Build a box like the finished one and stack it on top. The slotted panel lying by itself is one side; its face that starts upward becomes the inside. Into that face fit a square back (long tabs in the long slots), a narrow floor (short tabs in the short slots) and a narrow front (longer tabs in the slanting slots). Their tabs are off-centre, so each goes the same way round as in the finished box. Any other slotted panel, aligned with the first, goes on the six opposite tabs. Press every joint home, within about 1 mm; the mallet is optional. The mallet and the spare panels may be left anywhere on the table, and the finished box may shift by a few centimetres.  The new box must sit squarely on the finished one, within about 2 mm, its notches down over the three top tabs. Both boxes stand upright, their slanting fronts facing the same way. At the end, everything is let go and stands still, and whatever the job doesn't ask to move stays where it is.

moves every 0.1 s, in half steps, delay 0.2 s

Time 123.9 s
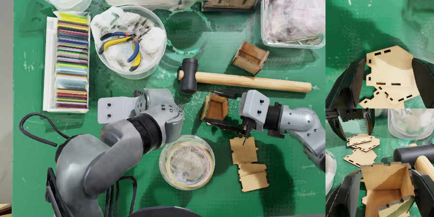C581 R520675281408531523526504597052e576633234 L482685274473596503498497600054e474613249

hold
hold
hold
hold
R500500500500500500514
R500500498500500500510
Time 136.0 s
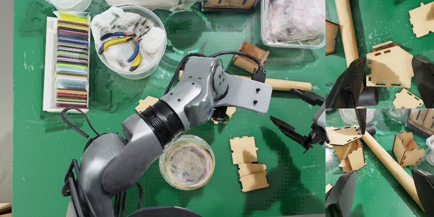C581 R554664280428538558561498579061e579621215 L530667279539592492475502403054e481617249

L504500500
hold
hold
hold
hold
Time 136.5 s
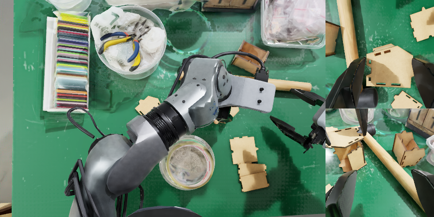C581 R554664280428538558561498579061e579621215 L531667279539592493478502402054e483617249

hold
L500502500
L500504500
L500506500
L500506498
L500508498
L500510498
L500512498
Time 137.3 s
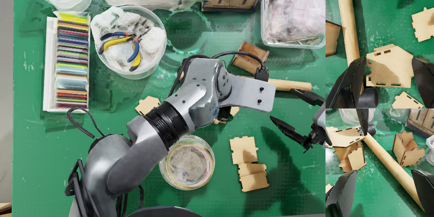C581 R554664280428538558561498579061e579621215 L531667280539592494479503402054e483617249

L500512496
L498512498
L498512496
L498510498
L498510500
